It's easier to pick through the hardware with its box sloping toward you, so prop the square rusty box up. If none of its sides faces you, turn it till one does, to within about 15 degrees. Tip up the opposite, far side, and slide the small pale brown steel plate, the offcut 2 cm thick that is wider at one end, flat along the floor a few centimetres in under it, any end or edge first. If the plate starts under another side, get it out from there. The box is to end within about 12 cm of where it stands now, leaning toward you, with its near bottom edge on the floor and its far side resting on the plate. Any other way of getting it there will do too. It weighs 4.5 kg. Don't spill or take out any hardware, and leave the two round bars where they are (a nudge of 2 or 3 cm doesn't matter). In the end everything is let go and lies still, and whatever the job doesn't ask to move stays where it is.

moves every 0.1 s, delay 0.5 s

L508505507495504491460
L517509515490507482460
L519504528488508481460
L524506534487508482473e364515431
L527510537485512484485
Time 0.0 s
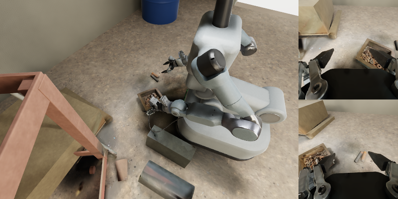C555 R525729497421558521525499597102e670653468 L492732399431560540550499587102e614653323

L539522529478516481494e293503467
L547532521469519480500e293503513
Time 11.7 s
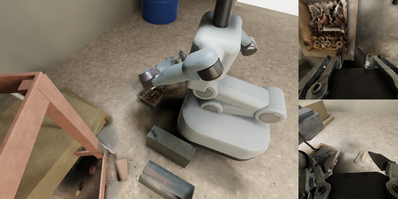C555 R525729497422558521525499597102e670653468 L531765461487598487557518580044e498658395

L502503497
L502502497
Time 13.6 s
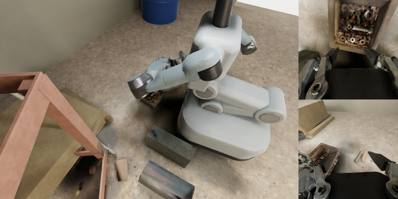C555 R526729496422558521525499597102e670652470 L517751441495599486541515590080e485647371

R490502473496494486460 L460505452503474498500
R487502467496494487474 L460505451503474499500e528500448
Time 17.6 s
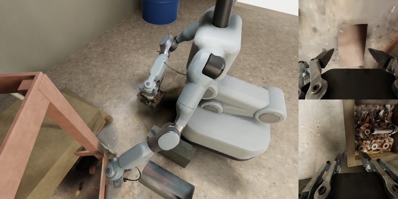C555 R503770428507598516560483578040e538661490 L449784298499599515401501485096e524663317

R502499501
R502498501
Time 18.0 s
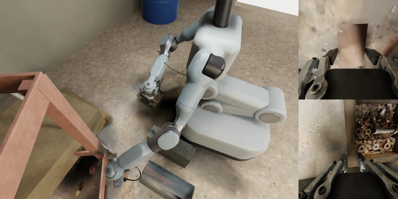C555 R503770427507599516560484578024e538661490 L449784298498599514401500484076e524663317

R502493503e493491505 L501497500
R501492504e492489505 L501496500
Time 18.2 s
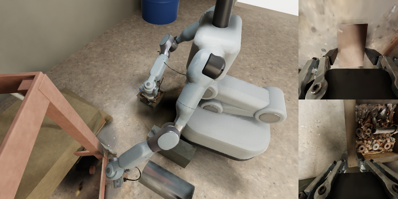C555 R503770427507599516560483578024e538661490 L449784298498599515401501484076e524663317

R498493504 L500497500
R497495503 L499497499
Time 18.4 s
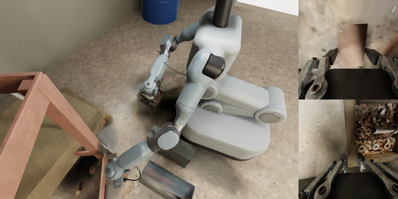C555 R503770427507599515560483579024e538661490 L449784298498599515401501484076e523663317

R496496502 L498497499
R496497502 L498497499
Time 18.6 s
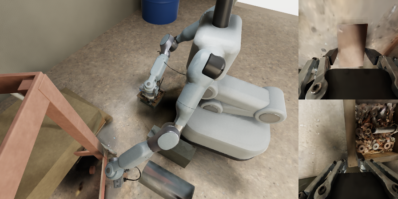C555 R505770427508599515560483578024e538660491 L449784298499599514401501484077e524663317

R496497502 L498497499
R496497502 L498497499
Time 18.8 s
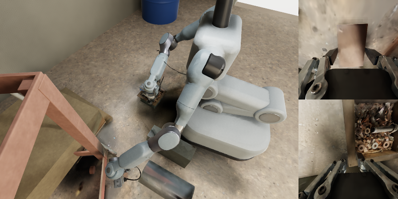C555 R505769428508598515559483579024e537659491 L450784298499599515401501484076e524663317

R496497502 L498497499
R496498501 L497498499
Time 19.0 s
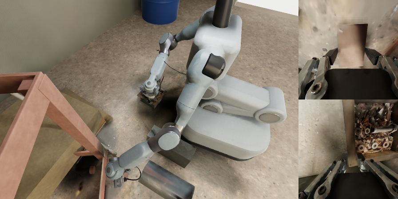C555 R505769428508599515559483579024e537659492 L450784298499599515401501484076e524663317

R496499501 L497498499
R497499501 L497498499
R497499501 L497498499
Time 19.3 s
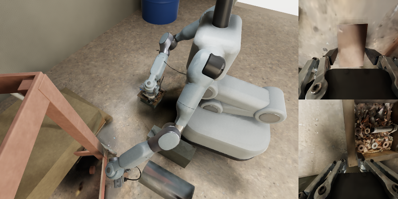C555 R505769428508598515559483579024e537659492 L450784298500599515401502485076e524663317

R497499501 L497498499
R497499501 L497498499
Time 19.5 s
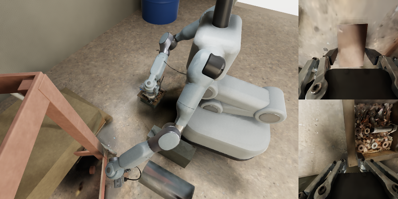C555 R505768428508598516560483578024e537658492 L451784298500599515401502484076e524663317

R497499500 L497498499
R498499500 L497498499
L498499500
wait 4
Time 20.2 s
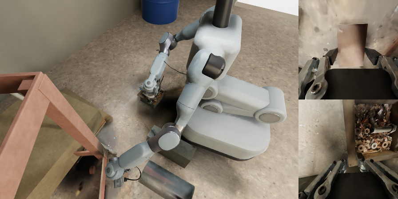C555 R505768428508598516560483578024e536658492 L450784298500599515401502484076e524663317

L503499506500508501490
L508499512500516500490
L516499524500519499490
L523499533500519499490
L523499544500520500490
L521499552500520500490
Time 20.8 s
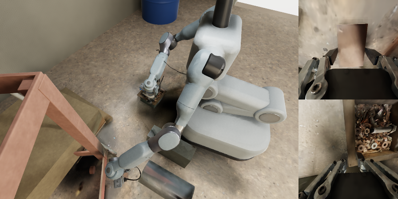C555 R505768428508598516560483578024e536658492 L450783299499599515401501488076e525663316

R501500500 L516500557500520500490
R502500500500499501490 L513501559501520499490
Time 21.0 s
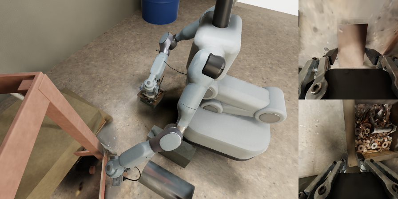C555 R505768428508598516560483578024e536658492 L452782303501599515400501501076e529663314

R506500501500497501490 L509502558501520499490e503513513
R510500501500495500490 L506502558500520499490e499514517
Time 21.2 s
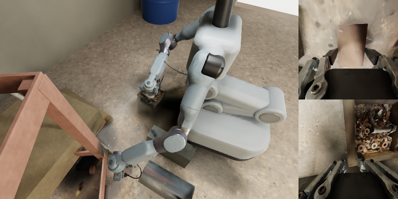C555 R505768428508598516560483578024e536658492 L457782310503599514401501515076e534664312

R513500501499494500490e498495506 L503502561501519500490
R515501501499494499490e498495507 L501501562502519500490
